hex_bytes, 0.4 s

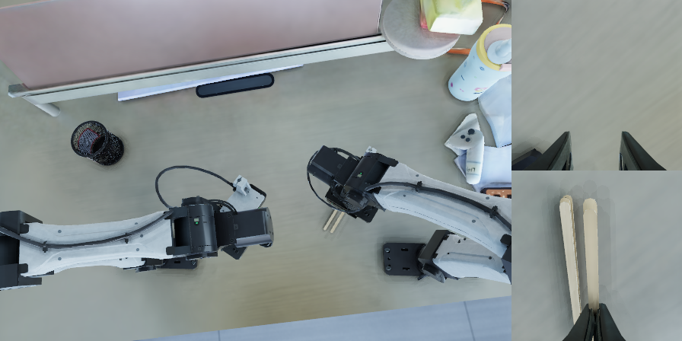R 131 821 122, 1 100 -1, 84 -2 -55, 5. L -115 756 64, 8 99 13, 84 0 -54, 32. Camera 860, -9 97 24, 100 10 0

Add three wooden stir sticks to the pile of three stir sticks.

7F3784838800800800FFF7F77F77FE8057F77FDA9C
